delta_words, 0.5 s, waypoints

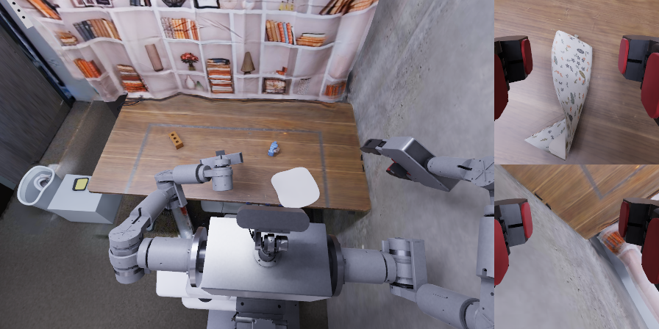R 492 793 499, 4 81 59, -76 -35 54, 106. L -125 1127 692, -9 84 54, 99 0 16, 106. Camera 1224, 0 86 51, 100 -1 0

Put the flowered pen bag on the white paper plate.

R left 2 down 2 near 1 tipaway 0 L left 7 down 68 away 19 tipnear 1 ccw 1
